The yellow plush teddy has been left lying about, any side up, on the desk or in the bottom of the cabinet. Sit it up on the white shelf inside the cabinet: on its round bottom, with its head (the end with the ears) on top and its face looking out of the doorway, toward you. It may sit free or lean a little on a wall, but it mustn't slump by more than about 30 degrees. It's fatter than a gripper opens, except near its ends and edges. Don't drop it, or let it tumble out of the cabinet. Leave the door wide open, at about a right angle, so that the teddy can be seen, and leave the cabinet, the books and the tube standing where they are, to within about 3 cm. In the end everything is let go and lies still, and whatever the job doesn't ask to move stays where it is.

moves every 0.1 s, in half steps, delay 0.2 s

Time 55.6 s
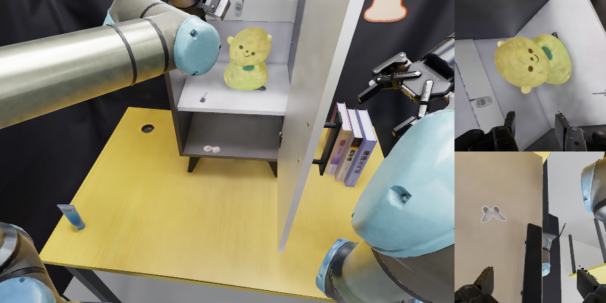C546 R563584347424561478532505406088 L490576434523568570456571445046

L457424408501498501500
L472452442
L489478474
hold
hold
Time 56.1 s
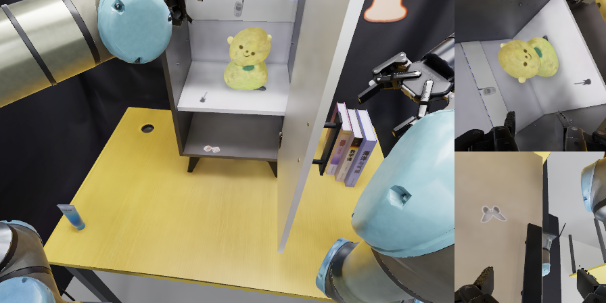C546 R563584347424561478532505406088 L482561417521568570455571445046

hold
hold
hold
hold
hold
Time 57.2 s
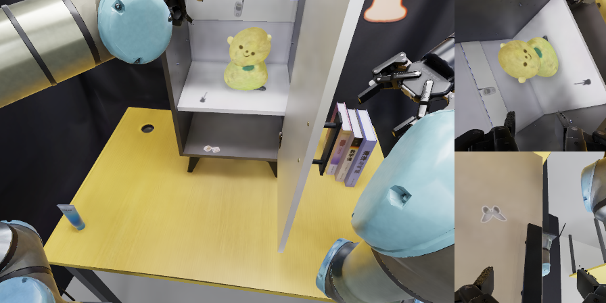C546 R563584347424561478532505406088 L482561417522568570455571445046

done
